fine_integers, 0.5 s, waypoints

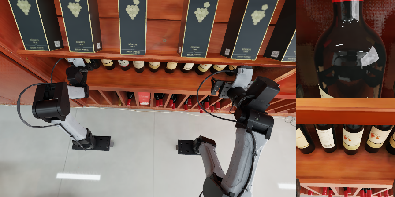R 277 -338 305, 84 3 -55, 3 -100 -1, 98. L 481 371 160, 100 8 0, 8 -100 0, 90. Camera -10 -14 837, 33 0 -94, 5 -100 1
27726,-33845,30457,-27424,-325,-14837,9820,48105,37108,16004,-21793,-916,-21770,9024

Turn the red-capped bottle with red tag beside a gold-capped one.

27732,-33841,30483,-27419,-330,-14850,9820,52070,37032,16006,-21762,-971,-21738,9094
